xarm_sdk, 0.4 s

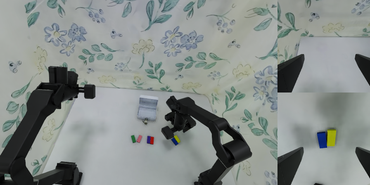R 247 -209 64, -17 -11 -98, 49 -87 1, 86. L 349 307 292, 75 -1 -66, 0 -100 1, 86. Camera -68 7 803, 63 2 -78, 7 -100 2
right.set_servo_cartesian([247.4, -208.6, 64.3, 179.3, 11.3, 29.3])
right.set_gripper_position(850)
left.set_servo_cartesian([348.9, 306.6, 292.5, 179.3, -49.0, 0.5])
left.set_gripper_position(846)

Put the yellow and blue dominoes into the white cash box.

right.set_servo_cartesian([234.8, -207.6, 56.0, 180.1, 15.6, 32.0])
left.set_servo_cartesian([348.8, 306.6, 292.6, 179.3, -49.0, 0.5])
